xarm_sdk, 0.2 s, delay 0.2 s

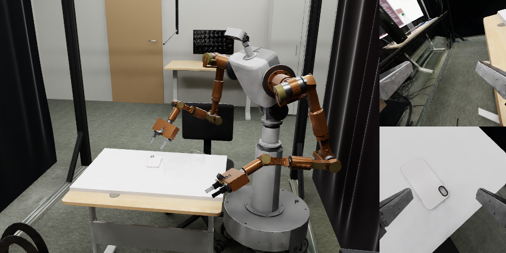R 468 -254 89, 61 19 -77, 46 -88 15, 84. L 420 469 148, 92 3 -38, -10 -94 -33, 84. Camera 940 1610 902, -33 -88 -34, -94 35 0
right.set_servo_cartesian([468.4, -254.0, 88.8, 169.0, -38.4, 34.4])
right.set_gripper_position(849)
left.set_servo_cartesian([420.4, 469.4, 148.2, -139.7, -59.8, -42.4])
left.set_gripper_position(847)

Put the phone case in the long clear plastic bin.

right.set_servo_cartesian([504.2, -203.2, 71.3, 176.0, -27.5, 56.3])
right.set_gripper_position(840)
left.set_servo_cartesian([420.9, 467.2, 147.2, -139.6, -59.7, -42.5])
